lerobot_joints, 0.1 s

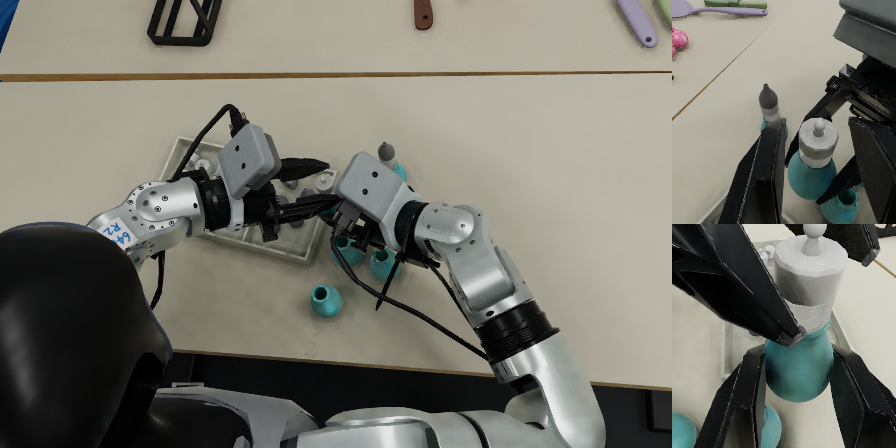R joints -23 -47 12 -18 35 27 43, 284 -71 87, 41 84 -36, 90 -44 -1, 29. L joints -52 21 -23 -28 -30 66 -23, 284 -71 141, 34 -85 -40, -93 -38 1, 33. Camera -8 -203 742, 37 18 -91, 4 -98 -18
{"right_j1.pos": -22.5, "right_j2.pos": -47.2, "right_j3.pos": 11.8, "right_j4.pos": -17.6, "right_j5.pos": 35.1, "right_j6.pos": 26.6, "right_j7.pos": 42.8, "right_grip.pos": 35, "left_j1.pos": -51.5, "left_j2.pos": 20.6, "left_j3.pos": -22.6, "left_j4.pos": -28.0, "left_j5.pos": -29.9, "left_j6.pos": 66.0, "left_j7.pos": -23.1, "left_grip.pos": 40}

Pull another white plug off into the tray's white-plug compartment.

{"right_j1.pos": -22.5, "right_j2.pos": -47.2, "right_j3.pos": 11.8, "right_j4.pos": -17.6, "right_j5.pos": 35.1, "right_j6.pos": 26.6, "right_j7.pos": 42.8, "right_grip.pos": 0, "left_j1.pos": -51.5, "left_j2.pos": 20.6, "left_j3.pos": -22.6, "left_j4.pos": -28.0, "left_j5.pos": -29.9, "left_j6.pos": 66.0, "left_j7.pos": -23.1, "left_grip.pos": 35}
